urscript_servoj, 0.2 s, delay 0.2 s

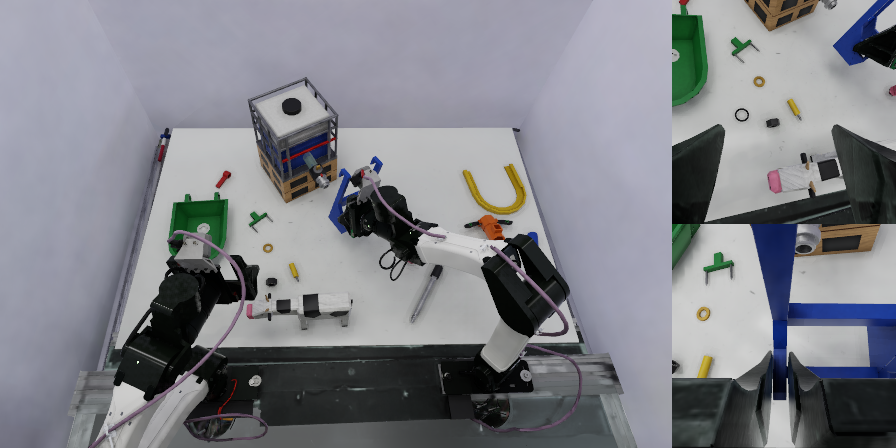R joints 38 100 56 17 -4 14, 370 7 122, 67 60 -44, 55 -80 -24, 11. L joints -25 18 37 -39 -9 -20, 187 243 227, 92 -23 -33, -14 -95 27, 93. Camera -169 60 981, 52 -3 -86, -3 -100 2
servoj([0.6644, 1.7535, 0.9769, 0.3026, -0.0652, 0.2529]) # right
rq_move(226) # right
servoj([-0.4360, 0.3056, 0.6410, -0.6804, -0.1625, -0.3477]) # left
rq_move(0) # left

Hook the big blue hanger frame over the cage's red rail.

servoj([0.8231, 1.9937, 1.2589, 0.1319, 0.2236, 0.1760]) # right
rq_move(255) # right
